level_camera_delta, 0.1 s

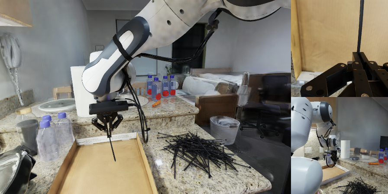R -166 311 563, -3 100 9, -95 0 -31, 6. Camera 426, 0 25 97, 100 2 0

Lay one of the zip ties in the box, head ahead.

R459510486501504500494
